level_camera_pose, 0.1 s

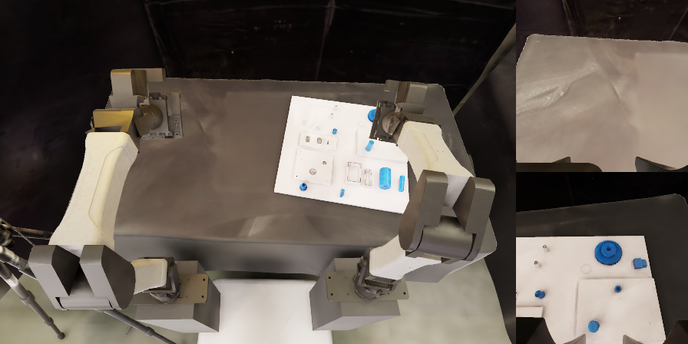R 341 711 530, 17 72 67, 97 -1 -23, 41. L -241 609 476, -1 69 72, 100 0 2, 73. Camera 821, -1 86 51, 100 1 0
R585678382517572567597499477041 L440652369499569572600500502073

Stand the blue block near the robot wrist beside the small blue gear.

R593677391514570570598499481040
